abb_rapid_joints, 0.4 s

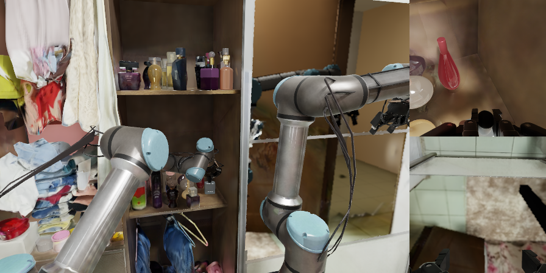R joints 0 -86 77 -81 -61 -91, 265 -899 417, 48 0 -88, -2 100 -1, 88. L joints -130 -140 -68 -24 102 -194, 653 -256 117, 59 -23 -77, -36 -93 0, 20. Camera -554 53 634, 95 -22 -22, -23 -97 0
T_ROB_R: MoveAbsJ [0.2,-86.5,77.4,-81.3,-61.1,-90.7], vmax, fine, tool0;
T_ROB_R: g_MoveTo 87.6;
T_ROB_L: MoveAbsJ [-129.6,-139.6,-67.8,-24.4,101.8,-194.2], vmax, fine, tool0;
T_ROB_L: g_MoveTo 20.3;

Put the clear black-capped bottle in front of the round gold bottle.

T_ROB_L: MoveAbsJ [-130.0,-137.8,-69.2,-25.1,103.0,-195.8], vmax, fine, tool0;
T_ROB_L: g_MoveTo 0.3;
